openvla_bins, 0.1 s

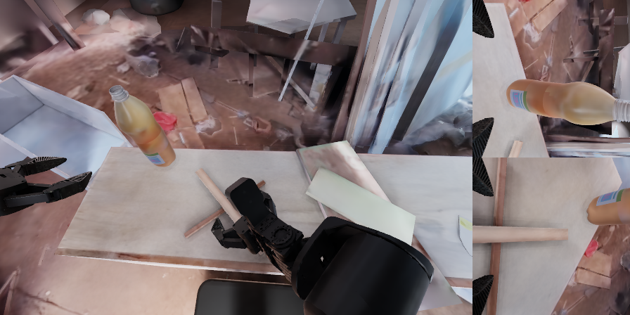R -14 134 497, -40 -7 91, 78 -54 31, 95. L -379 18 458, 40 -32 86, 90 33 -29, 95. Camera 560, -6 -55 -83

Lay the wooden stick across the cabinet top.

127 129 132 128 127 127 146 128 128 128 128 128 128 255
